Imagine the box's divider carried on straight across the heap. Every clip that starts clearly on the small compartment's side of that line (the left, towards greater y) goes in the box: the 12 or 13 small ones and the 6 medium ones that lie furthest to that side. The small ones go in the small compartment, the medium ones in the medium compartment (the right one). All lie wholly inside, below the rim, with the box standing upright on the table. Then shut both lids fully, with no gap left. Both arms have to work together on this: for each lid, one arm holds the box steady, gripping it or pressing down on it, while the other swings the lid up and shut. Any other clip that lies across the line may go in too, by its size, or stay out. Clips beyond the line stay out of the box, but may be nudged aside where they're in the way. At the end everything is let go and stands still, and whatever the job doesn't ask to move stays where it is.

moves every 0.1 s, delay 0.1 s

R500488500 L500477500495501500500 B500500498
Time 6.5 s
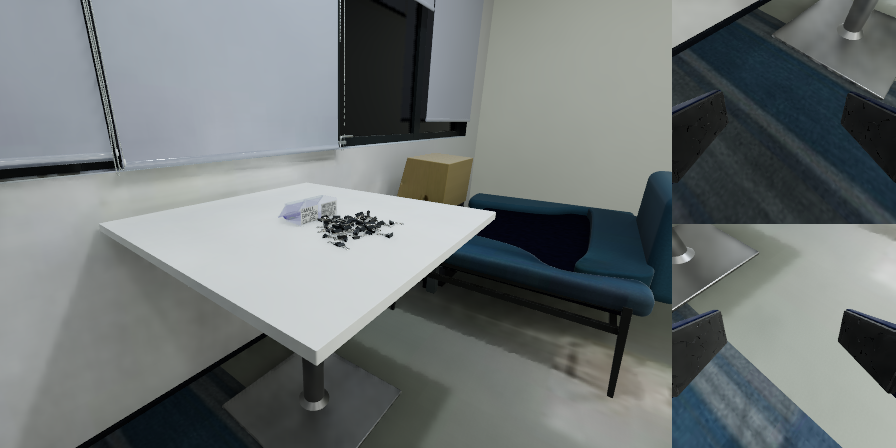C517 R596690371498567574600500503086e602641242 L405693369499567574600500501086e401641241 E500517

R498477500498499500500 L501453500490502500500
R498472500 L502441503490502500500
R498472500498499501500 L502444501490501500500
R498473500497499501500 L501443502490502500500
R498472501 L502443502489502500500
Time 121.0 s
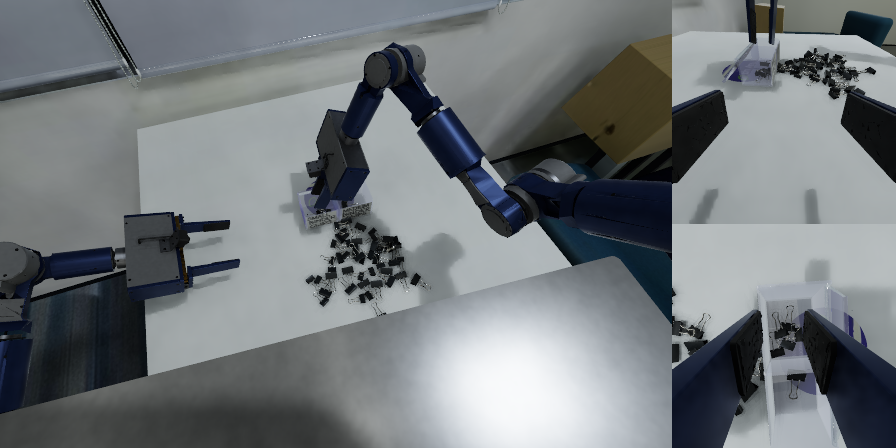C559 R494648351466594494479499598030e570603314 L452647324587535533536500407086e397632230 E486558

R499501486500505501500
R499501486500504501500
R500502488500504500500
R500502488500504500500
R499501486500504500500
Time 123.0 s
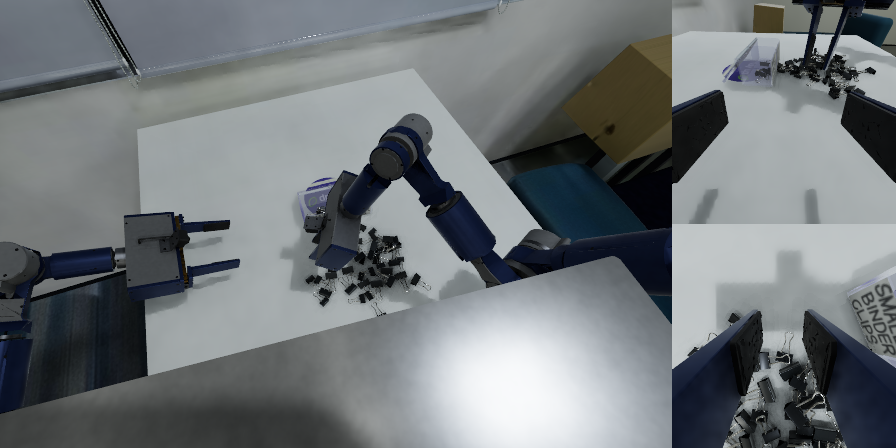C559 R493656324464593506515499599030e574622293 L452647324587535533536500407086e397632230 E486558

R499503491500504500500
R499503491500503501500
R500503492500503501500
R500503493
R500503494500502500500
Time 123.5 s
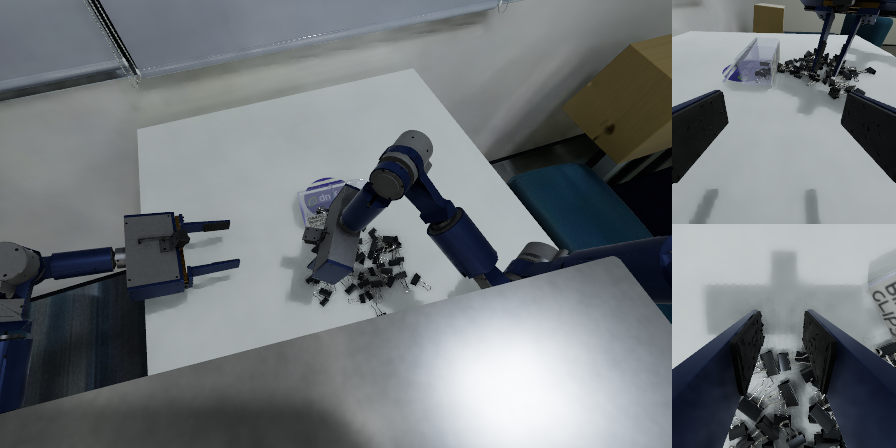C559 R492658319464593508521499598030e574625289 L452647324587535533536500407086e397632230 E486558

R500502494500503500500
R499502495
R499502495500502500500
R500501496
R500501496
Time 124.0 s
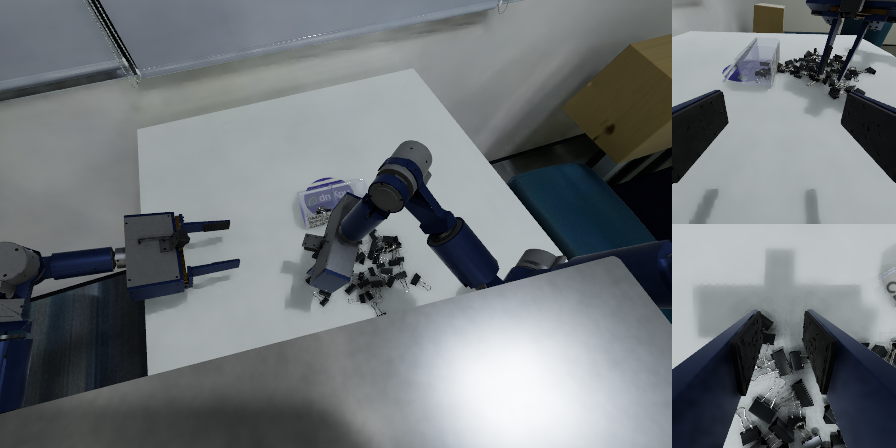C559 R492659316465593510525499597030e575626286 L452647324587535533536500407086e397632230 E486558

R500501496500502500500
R500501496
R499501496
R499502496500501500500
R500502496500502500500
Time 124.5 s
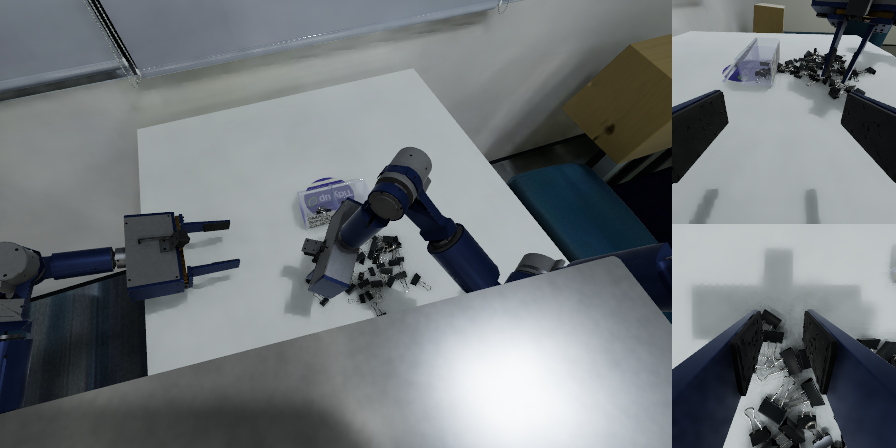C559 R492660314465593510527499596030e575627285 L452647324587535533536500407086e397632230 E486558

R500501496
R500501496500502500500
R500501497
R500501498
hold
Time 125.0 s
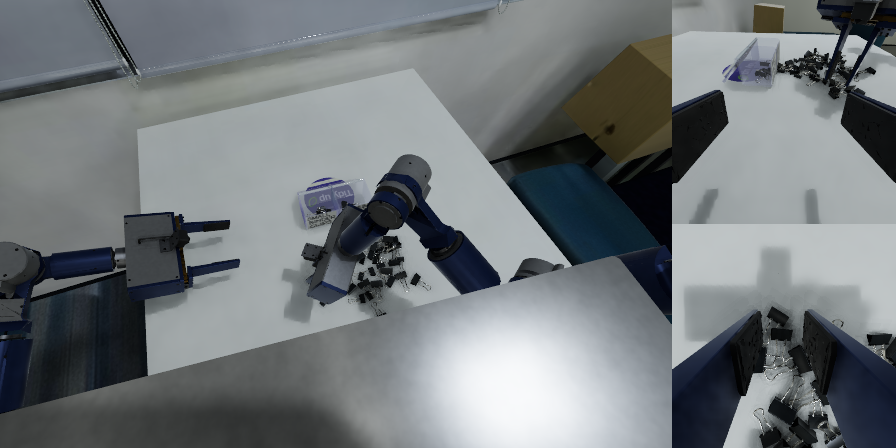C559 R492661313465593511529499596030e575628283 L452647324587535533536500407086e397632230 E486558

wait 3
R500501500500501500500
R499503500
R499504501500501501500
R500504501
R500504500
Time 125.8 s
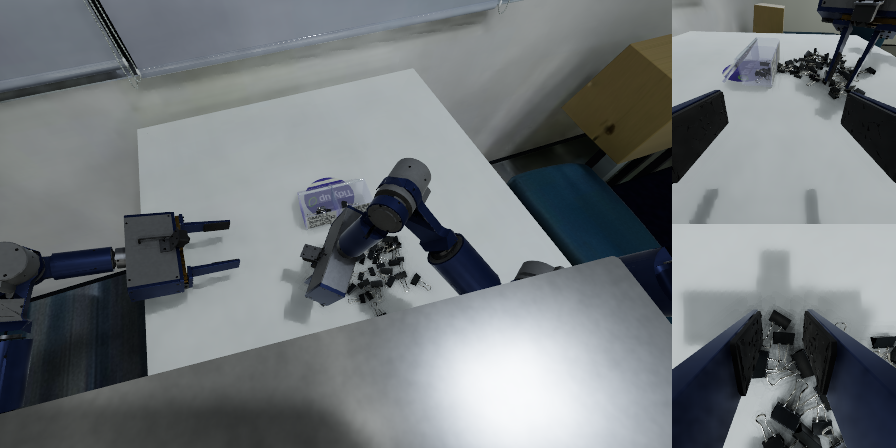C559 R491661312464593512530499595030e575628282 L452647324587535533536500407086e397632230 E486558

R500504500
R500505500
R500505500
R500504500
R500504500
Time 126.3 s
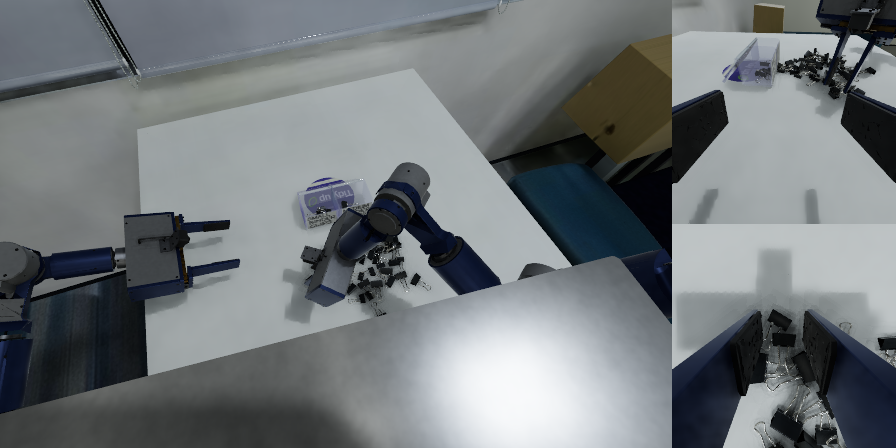C559 R491663312464592512531500595030e576629281 L452647324587535533536500407086e397632230 E486558

R500504500
R501504500
R501502500
hold
hold
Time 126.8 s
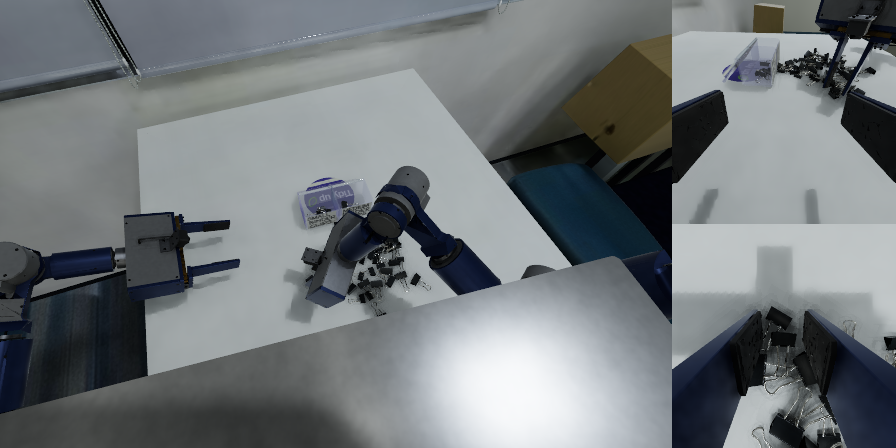C559 R491665313464592512531500595030e577629280 L452647324587535533536500407086e397632230 E486558

hold
R500500500500501499479
R500500500500501499479
R500500500500500500491
R500500500500500500491
R500500500500500500491
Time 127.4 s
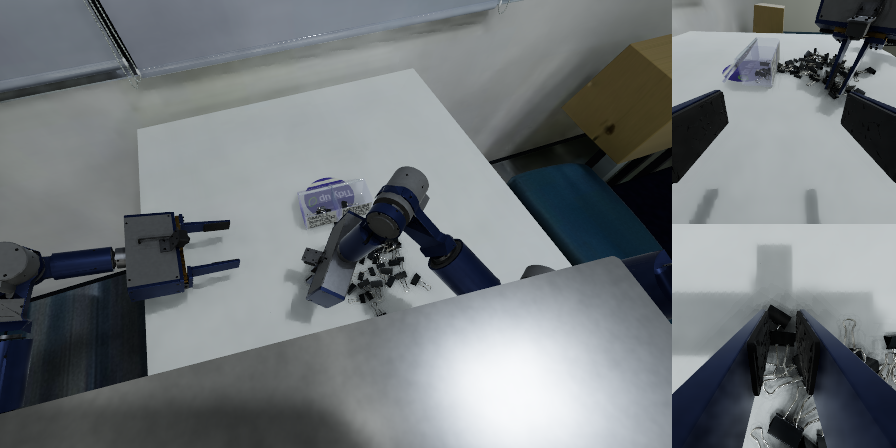C559 R492665313465593513532499595018e576629281 L452647324587535533536500407086e397632230 E486558

R500493500
R500486501
R499477510
R499471517
R500467523
R500465525
